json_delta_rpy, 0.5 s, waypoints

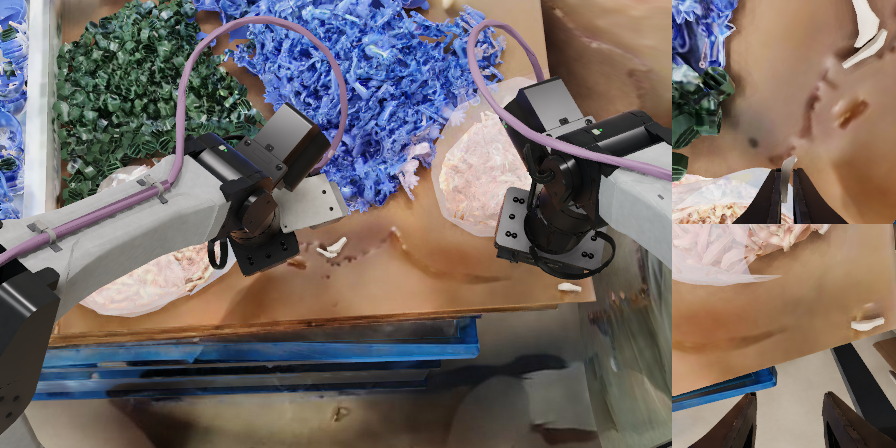R 250 -207 95, -1 0 -100, -28 -96 0, 33. L 291 89 50, 19 -2 -98, -90 -40 -16, 6. Camera -3 1 854, 36 0 -93, 1 -100 0

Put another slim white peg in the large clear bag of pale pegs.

{"right": {"position": {"x": 11.9, "y": 61.0, "z": 1.1}, "rotation": {"roll": -0.3, "pitch": 0.0, "yaw": -13.3}, "grip": 0.36}, "left": {"position": {"x": 12.6, "y": 56.0, "z": 20.6}, "rotation": {"roll": 2.4, "pitch": -4.7, "yaw": -7.7}, "grip": 0.00}}
